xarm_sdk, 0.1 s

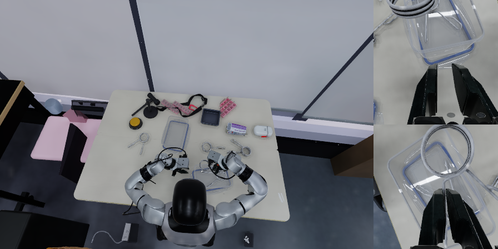R 246 -114 125, 0 44 -90, 92 -35 -18, 5. L 234 23 105, -7 -70 -71, -99 10 0, 18. Camera -98 10 1175, 49 3 -87, 6 -100 1
right.set_servo_cartesian([246.4, -114.3, 124.8, -168.6, -24.0, 64.2])
right.set_gripper_position(50)
left.set_servo_cartesian([234.3, 22.8, 104.9, -179.9, -45.1, -96.0])
left.set_gripper_position(185)

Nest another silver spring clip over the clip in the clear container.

right.set_servo_cartesian([226.6, -116.1, 117.6, -168.3, -22.3, 66.3])
right.set_gripper_position(0)
left.set_servo_cartesian([234.4, 22.6, 105.0, -179.8, -45.0, -96.1])
